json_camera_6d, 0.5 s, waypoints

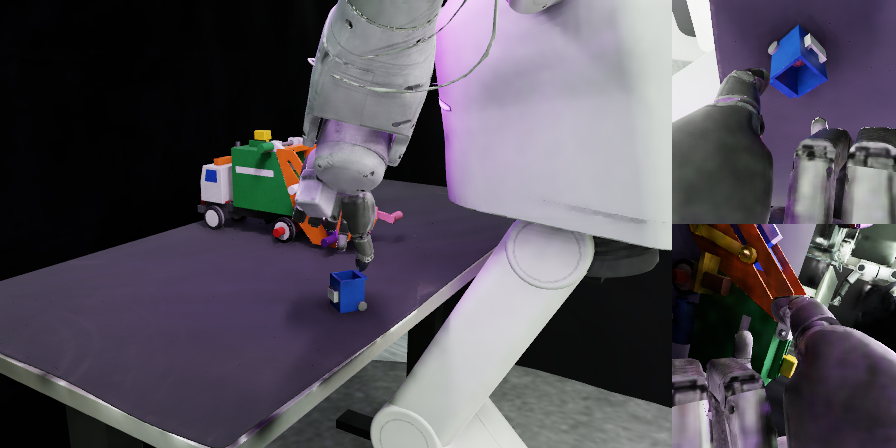R -12 -178 1252, 2 74 -67, 76 -45 -47, 28, tips -40 -76 199, -36 -111 197, -18 -75 99, 1 -78 91, 19 -87 80. L 15 40 842, -5 93 37, -38 -35 85, 57, tips -50 64 200, -48 130 201, -17 75 101, 3 76 93, 21 82 84. Camera 338, 0 -97 -26
{"right": {"position": [-0.012, -0.178, 1.252], "rotation": [0.651, 0.501, 0.570, 0.759, -0.451, -0.470], "gripper": 0.028, "thumb": [-0.040, -0.076, 0.199], "index": [-0.036, -0.111, 0.197], "middle": [-0.018, -0.075, 0.099], "ring": [0.001, -0.078, 0.091], "little": [0.019, -0.087, 0.080]}, "left": {"position": [0.015, 0.040, 0.842], "rotation": [-0.922, 0.101, -0.373, -0.384, -0.354, 0.853], "gripper": 0.057, "thumb": [-0.050, 0.064, 0.200], "index": [-0.048, 0.130, 0.201], "middle": [-0.017, 0.075, 0.101], "ring": [0.003, 0.076, 0.093], "little": [0.021, 0.082, 0.084]}}

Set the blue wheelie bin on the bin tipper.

{"right": {"position": [-0.012, -0.177, 1.252], "rotation": [0.652, 0.501, 0.569, 0.758, -0.452, -0.470], "gripper": 0.031, "thumb": [-0.039, -0.077, 0.199], "index": [-0.035, -0.110, 0.197], "middle": [-0.018, -0.075, 0.099], "ring": [0.001, -0.078, 0.091], "little": [0.019, -0.087, 0.080]}, "left": {"position": [0.015, 0.076, 0.855], "rotation": [-0.922, 0.096, -0.374, -0.384, -0.350, 0.855], "gripper": 0.059, "thumb": [-0.050, 0.064, 0.200], "index": [-0.048, 0.130, 0.201], "middle": [-0.017, 0.075, 0.101], "ring": [0.003, 0.076, 0.093], "little": [0.021, 0.082, 0.084]}}
